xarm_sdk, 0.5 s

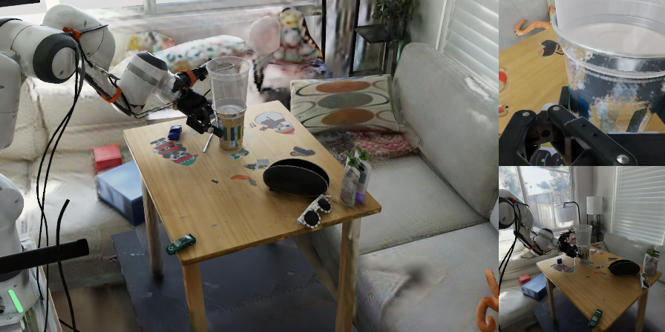R 651 96 52, 47 -83 -30, -87 -50 0, 78. Camera 71 -1202 875, 37 75 -56, 90 -44 0
arm.set_servo_cartesian([650.7, 95.6, 52.1, 179.3, -72.8, -59.5])
arm.set_gripper_position(752)

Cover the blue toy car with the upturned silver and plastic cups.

arm.set_servo_cartesian([650.6, 96.0, 60.5, 179.3, -72.8, -59.5])
arm.set_gripper_position(750)
